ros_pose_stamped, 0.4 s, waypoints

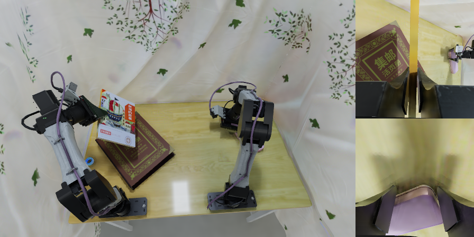R 366 -303 17, 4 29 -96, 99 -15 -1, 70. L 306 272 286, 76 -40 -52, 2 -79 62, 11. Camera -169 -17 908, 56 -1 -83, -6 -100 -3
right_pose: {position: {x: 0.3662, y: -0.3027, z: 0.0169}, orientation: {x: -0.751, y: -0.643, z: -0.109, w: 0.099}}
right_gripper: {position: 0.0696}
left_pose: {position: {x: 0.3060, y: 0.2722, z: 0.2857}, orientation: {x: 0.861, y: 0.143, z: 0.390, w: 0.294}}
left_gripper: {position: 0.0114}

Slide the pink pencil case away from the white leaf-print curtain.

right_pose: {position: {x: 0.3686, y: -0.2990, z: 0.0689}, orientation: {x: -0.748, y: -0.651, z: -0.105, w: 0.077}}
right_gripper: {position: 0.0705}
left_pose: {position: {x: 0.3059, y: 0.2721, z: 0.2856}, orientation: {x: 0.861, y: 0.143, z: 0.389, w: 0.295}}
left_gripper: {position: 0.0000}
